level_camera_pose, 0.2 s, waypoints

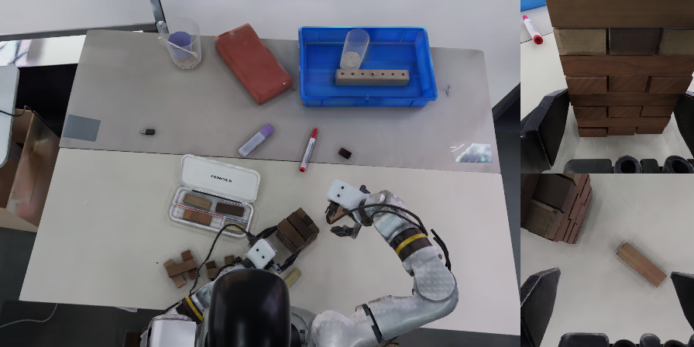R 185 986 290, -34 92 17, 48 1 88, 80. L 61 1045 246, 76 21 61, 63 -1 -78, 70. Camera 1086, 0 93 37, 100 0 0
R546747322466592517548501588080 L515761312576521561563499422070

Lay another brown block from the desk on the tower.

R551751325475594525574502567081 L515761312576521561563499422057
